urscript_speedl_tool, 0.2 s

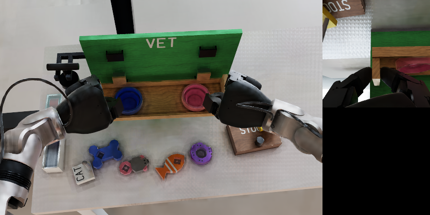R 139 626 334, -4 71 71, -100 -1 -4, 10, tips -10 75 125, -10 93 124, -47 42 59. L -131 623 318, -3 70 71, 100 -1 5, 10, tips 4 76 122, 6 92 128, 45 42 55. Camera 776, 0 90 44, 100 0 0

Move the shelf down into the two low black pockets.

speedl(in_tool([0.000, 0.000, 0.000, 0.00, -0.01, -0.01]), a=5) # right
rq_move(255) # right
set_thumb([0.000, 0.000, 0.000]) # right
set_index([0.000, 0.000, 0.000]) # right
set_middle([0.000, 0.000, 0.000]) # right
speedl(in_tool([-0.001, 0.000, 0.003, 0.00, 0.00, 0.00]), a=5) # left
rq_move(255) # left
set_thumb([0.000, 0.000, 0.000]) # left
set_index([0.000, 0.000, 0.000]) # left
set_middle([0.000, 0.000, 0.000]) # left
